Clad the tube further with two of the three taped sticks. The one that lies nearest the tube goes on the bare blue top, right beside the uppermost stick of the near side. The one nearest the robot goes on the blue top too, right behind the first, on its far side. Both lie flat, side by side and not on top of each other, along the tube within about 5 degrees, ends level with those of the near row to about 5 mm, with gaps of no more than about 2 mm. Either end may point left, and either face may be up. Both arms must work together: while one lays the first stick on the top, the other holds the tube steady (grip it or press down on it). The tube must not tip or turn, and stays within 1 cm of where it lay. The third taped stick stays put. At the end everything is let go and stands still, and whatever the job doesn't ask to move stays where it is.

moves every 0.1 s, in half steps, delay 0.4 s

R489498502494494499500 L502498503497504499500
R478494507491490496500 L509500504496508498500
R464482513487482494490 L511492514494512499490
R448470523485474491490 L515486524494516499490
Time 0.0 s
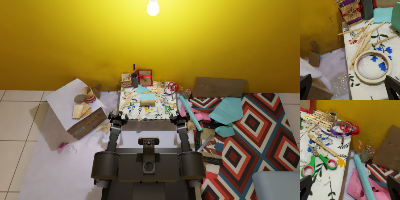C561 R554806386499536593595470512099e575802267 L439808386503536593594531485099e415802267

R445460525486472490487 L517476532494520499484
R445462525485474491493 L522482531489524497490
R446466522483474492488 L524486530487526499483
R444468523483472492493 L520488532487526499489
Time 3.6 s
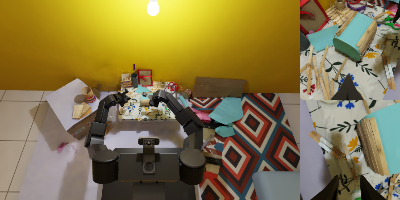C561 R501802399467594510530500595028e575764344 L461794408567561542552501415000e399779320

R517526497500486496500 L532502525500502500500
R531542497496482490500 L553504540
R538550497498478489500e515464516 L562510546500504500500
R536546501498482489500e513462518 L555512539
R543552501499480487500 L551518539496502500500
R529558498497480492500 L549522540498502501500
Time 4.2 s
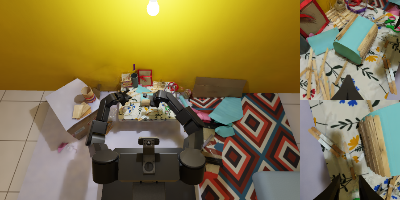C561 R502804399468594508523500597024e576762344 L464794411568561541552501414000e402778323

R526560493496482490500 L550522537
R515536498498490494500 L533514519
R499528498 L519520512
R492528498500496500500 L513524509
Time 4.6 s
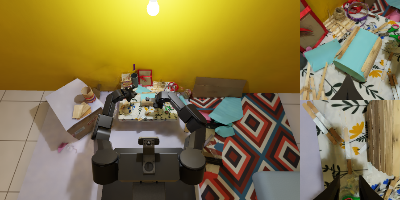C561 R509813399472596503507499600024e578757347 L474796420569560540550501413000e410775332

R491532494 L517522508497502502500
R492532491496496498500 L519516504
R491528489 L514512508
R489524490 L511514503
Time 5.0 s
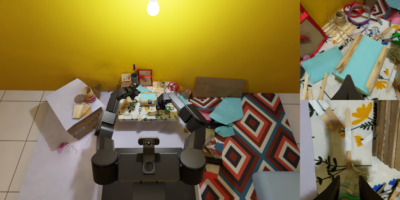C561 R514821399475597501501499600024e577757347 L480798424569560540550501413000e415772337

R487522491 L510516501
R489524490 L510514501
R488524489 L511514503
R488520489 L509510504
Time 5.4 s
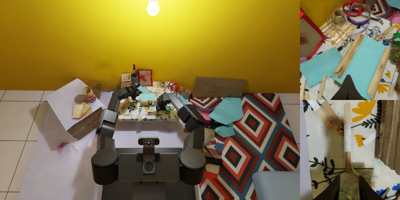C561 R514825399476597501500499600024e575757348 L482801426569561539549500413000e417771339

R487516487 L507506500
R487514487 L506502498
R487512487 L506502498
R487512487 L506502498
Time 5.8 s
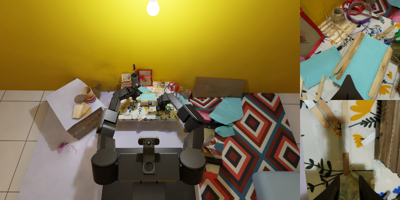C561 R514827400476597501500499600024e574757348 L483803426569561538549500413000e418771339

R487512487 L506502498
R490512488 L506500498
R496510490
R500504496
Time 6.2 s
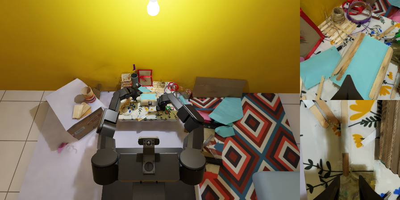C561 R514828400476597501500499600024e574757348 L483803426569561538549499413000e418771339

hold
hold
R497508499
R496514498500498500500
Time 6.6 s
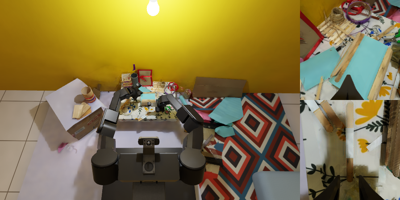C561 R513829398476597500499500600024e573758348 L484803426569561538548500413000e419771340

R498518497
R498516497
R502516499
R500516500
R502514499
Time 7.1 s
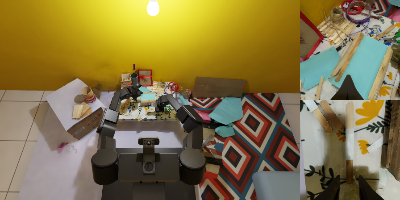C561 R512830398476597500499500600024e572758348 L484803426569561538548500413000e419771340

R501508497
R501508497
R501508497
R501508497
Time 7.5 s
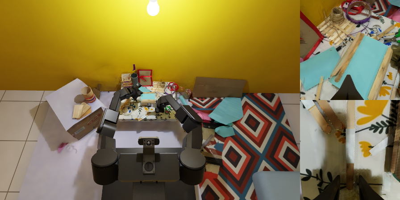C561 R512833398476597500498500600024e571759348 L484803426569561538548500413000e419771340

R501508497
R501508497
R501508497
R501508497
R501508497
R501508497
R501508497
R501508497
R501508497
R501508497500500500483
R501510497500500500483
R500500500500500500492
R500500500
hold
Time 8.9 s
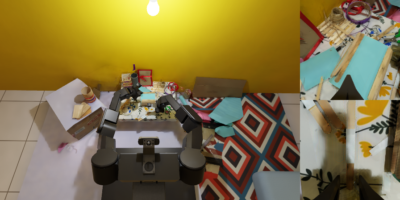C561 R512833398476597500497500600020e571759348 L484803426569561538548500413000e419771340

hold
hold
R502496499
R501490497
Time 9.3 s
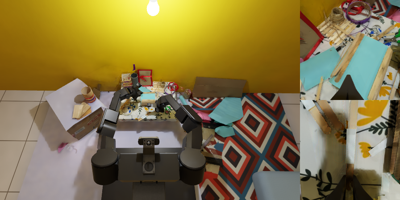C561 R512833399476597500497499600008e571759348 L484803426569561538548500413000e419771340

R501480497
R498470497
R494474499
R499484503
R500490504
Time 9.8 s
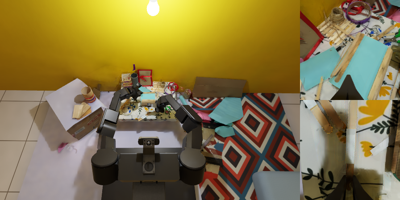C561 R513832398477597499498501600008e571759348 L484803426569561538548500413000e419771340

R500490504
R500490504
R500490504
R499490503
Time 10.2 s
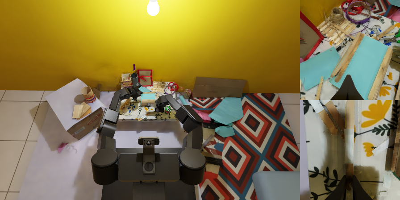C561 R512830397477597498497501600008e572759348 L484803426569561538548500413000e419771340

R499494503
R498496501
hold
hold
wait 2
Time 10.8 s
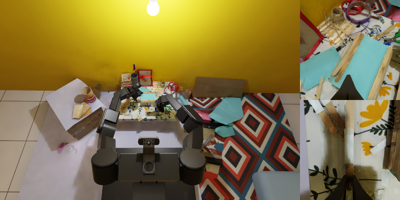C561 R512829397476597499497500600008e573759348 L484803426569561538548500413000e419771340

R503510505
R504520507
R506518506
R507518503
R500518500
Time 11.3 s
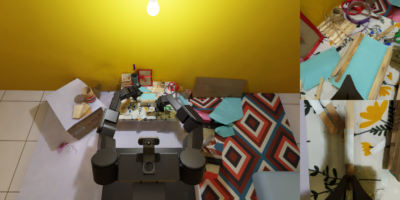C561 R512829398475597500497500600008e573759348 L484803426569561538548500413000e419771340

R499514498498502497515
R499510498498502497515
R496510498497500499510
R495508496
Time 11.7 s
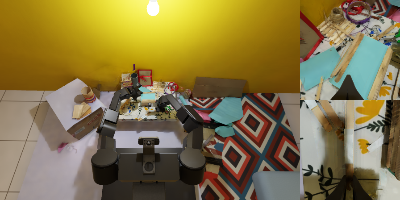C561 R513831399475597501498499600008e573759348 L484803426569561538548500413000e419771340

R498508497
R499508498
R493506497
R487502499
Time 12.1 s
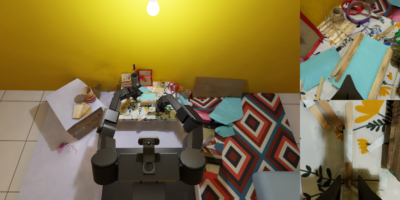C561 R513831399475597501498499600021e572759348 L484803426569561538548500413000e419771340

R483500499
R486500500
R493504500
R500510500
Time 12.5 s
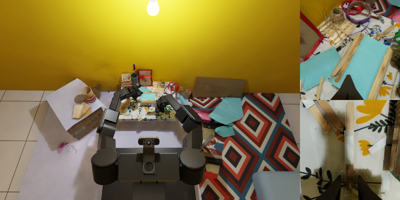C561 R512832399476597500498500600021e571759348 L484803426569561538548500413000e419771340

R503510501
R502506499
R502506499
R502506499
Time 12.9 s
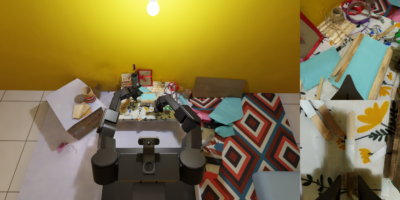C561 R510833398475597499497500600021e570759349 L484803426569561538548500413000e419771340

R502506499
R502506499
R502506499
R502506499
R502506499
R502506499
R502506499
R502506499
R502506499
R502506499501500497485
R502506499501500497485
R502506499499500498493
R501502497
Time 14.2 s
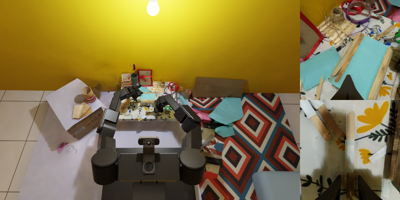C561 R510833398475597500497500600022e570759349 L484803426569561538548500413000e419771340

R502502496
R502502496
R502502496
R502502496
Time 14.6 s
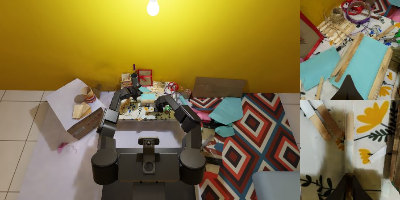C561 R510833399476597500497500600008e569759349 L484803426569561538548500413000e419771340

R502502496
R502502496
R501502497
R500502496
R500502496
R498502497
R500502496
R501492497
R499482498
R500462500
R502440503
R499448510507500503500
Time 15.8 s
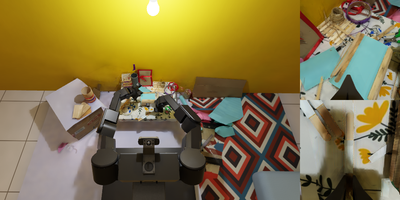C561 R510833398476597499498500600008e570759349 L484803426569561538548500413000e419771340

R497466514507500503500
R496480512
R496482512
R496482512
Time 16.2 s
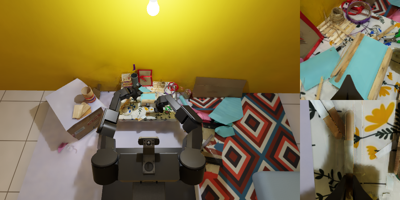C561 R511829396477597497498503600008e572759348 L484803426569561538548500413000e419771340

R496482512
R496482512
R498488508
R498490508
R500490507
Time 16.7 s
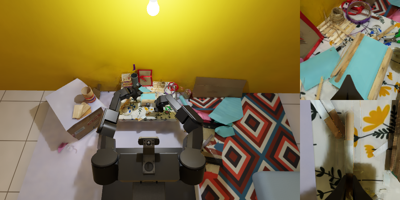C561 R511827396477597498498502600008e573759347 L484803426569561538548500413000e419771340

R500492507
R499496503
hold
hold
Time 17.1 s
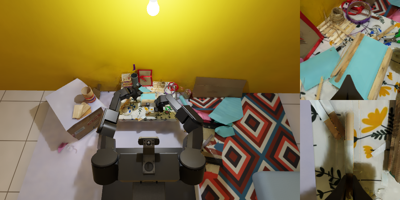C561 R510826397477597498498501600008e573759348 L484803426569561538548500413000e419771340

hold
R495518503511500498500
R489536505522502498500
R489540490512498500500
R495548473
R505538485
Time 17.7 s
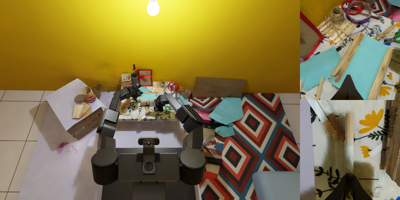C561 R510826398477597501498498600008e573759348 L484803426569561538548500413000e419771340

R505532490
R507530489497502495508
R506526487495502496508
R502526485495500496506
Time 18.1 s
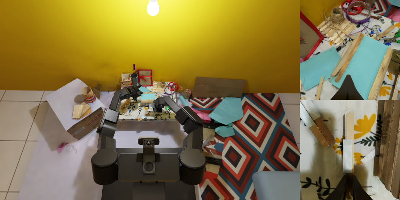C561 R508829400475596510498489599008e573761346 L484803426569561538548500413000e419771340

R502524485
R502524485
R500524486
R501508490
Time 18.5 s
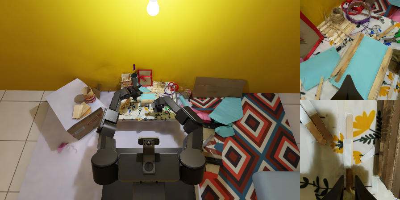C561 R509830400476596511499489599014e573761346 L484803426569561538548500413000e419771340

R502488496
R501472502499514503500
R499464506502526503500
R496464500504530507495
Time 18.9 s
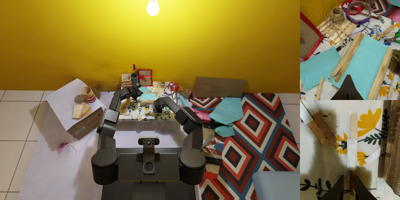C561 R509832399477597509499490600014e573761346 L484803426569561538548500413000e419771340

R498474497503534508495
R498480494503536508500
R498480497504536507500
R495482496503534508500
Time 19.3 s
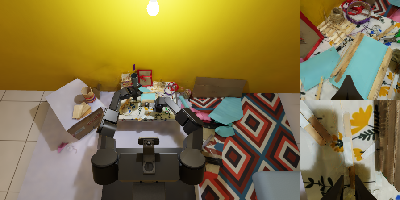C561 R509828399480597511512491599014e574763344 L484803426569561538548500413000e419771340

R496484498503534508500
R497486499504536507500
R494486499504536507500
R491486496503534508500
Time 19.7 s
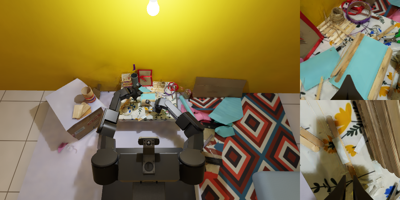C561 R510826399482597517539491592009e576770339 L484803426569561538548500413000e419771340

R485484498504534507500
R486484500504534507500
R486486497503534508500
R490488499504536507500
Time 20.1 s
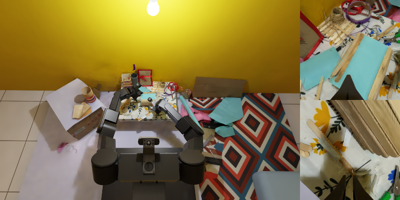C561 R512826400486596523564491576009e576775334 L484803426569561538548500413000e419771340

R490488499504536507500e485512495
R489490497503534508500e483508499
R490488499503532505500
R488490500503534505491
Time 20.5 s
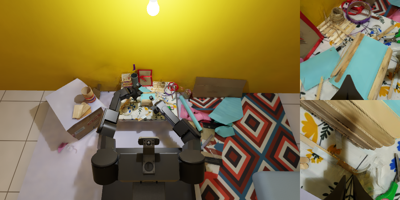C561 R512826400491596527583492556009e572780331 L484803426569561538548500413000e419771340

R483496496503534508491
R492504498502528506500
R496512500500520504500e487502501
R501514502501512502500e497496507
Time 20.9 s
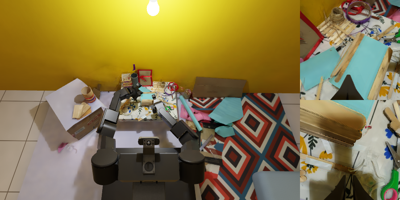C561 R513826400497595530594492533009e569782330 L484803426569561538548500413000e419771340

R504514500
R507510503
R505512504500502500500
R507516503
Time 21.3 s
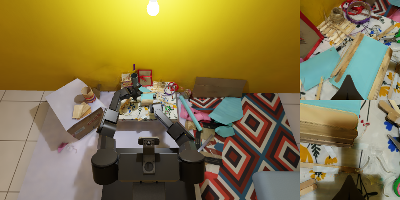C561 R510827400499595532599497513000e563785329 L484803426569561538548500413000e419771340

R506512501
R502506499e503494505
Re503494505
R504500502
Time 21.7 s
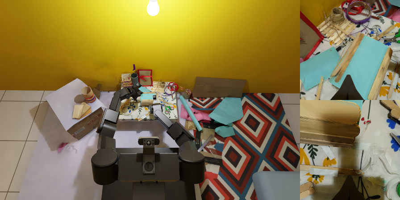C561 R511829400500594533599496512000e563785329 L484803426569561538548500413000e419771340

R506498506
R506496506
R505496504
R505498504
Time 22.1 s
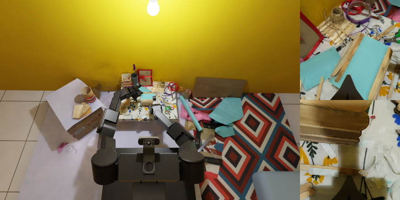C561 R510830399499595532599497512000e563785329 L484803426569561538548500413000e419771340

R505498504
R505498504
R505498504
R502496503
R499496503
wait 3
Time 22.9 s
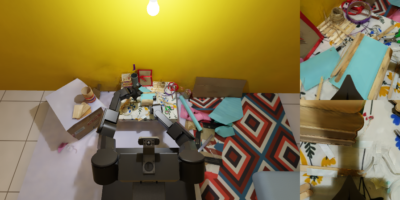C561 R510830399500595532599497512000e563785329 L484803426569561538548500413000e419771340

hold
R502500506500502500500
R503500512
R500500512
R498504508500502500500
R498510504
